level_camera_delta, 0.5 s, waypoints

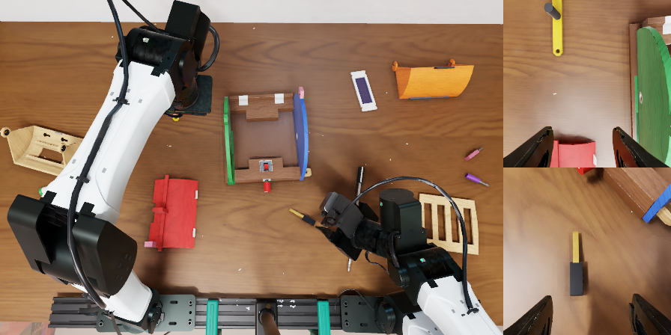R 162 725 127, -56 72 41, 55 -5 84, 48. L -128 592 334, -8 96 28, 100 9 -2, 38. Camera 786, 0 95 32, 100 0 0

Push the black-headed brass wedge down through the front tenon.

R493527494498496497499 L440504496495511497499
